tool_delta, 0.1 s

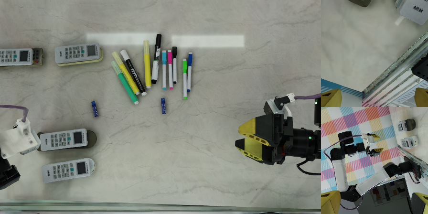R 161 650 65, -98 14 11, 9 95 -31, 65. L -364 701 15, -17 98 -13, 56 -2 -83, 66. Camera 847, -1 98 20, 100 1 0

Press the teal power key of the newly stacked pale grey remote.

done
